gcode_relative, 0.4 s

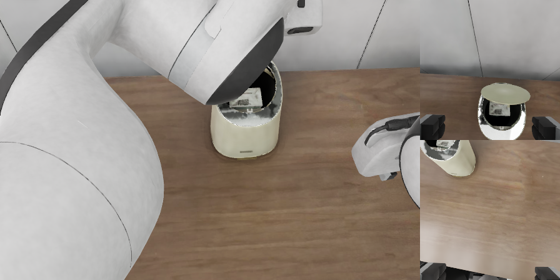R 331 -249 308, 1 0 -100, 3 -100 0, 78. L 572 -63 315, 46 -2 -89, -8 -100 -2, 77. Camera 112 54 838, 49 -8 -87, -17 -99 0

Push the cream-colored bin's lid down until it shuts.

T2 G91 G1 X48.7 Y6.1 Z-43.1 A0.0 B3.1 C-0.1 S77.5
